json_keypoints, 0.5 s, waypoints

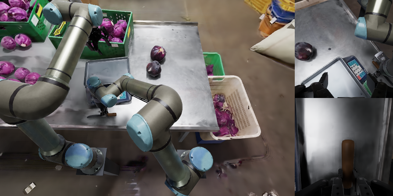R 304 256 26, -19 -2 -98, -98 -10 19, 20. L 543 212 392, -21 -40 -89, -89 46 0, 74. Camera -118 -44 1032, 48 1 -87, 3 -100 0
{"right": {"points": [326.7, 258.3, 143.8, 323.6, 257.8, 22.1, 284.4, 253.9, 29.8]}, "left": {"points": [567.9, 260.4, 499.0, 501.1, 233.7, 392.0, 584.7, 189.9, 392.3]}}

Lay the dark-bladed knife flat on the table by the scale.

{"right": {"points": [326.4, 258.5, 139.8, 337.9, 259.4, 15.3, 269.5, 252.6, 28.6]}, "left": {"points": [567.9, 260.3, 499.1, 501.2, 233.7, 392.0, 584.6, 189.9, 392.4]}}
